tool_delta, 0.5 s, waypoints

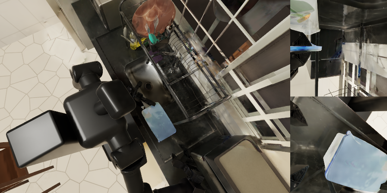R 228 1149 -118, -23 84 49, 52 -33 79, 80. L 69 1176 218, 89 -5 -46, -2 -100 7, 10. Camera 1310, 0 97 24, 100 0 0

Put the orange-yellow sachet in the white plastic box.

R500500500500500500501 L499494507500499500490
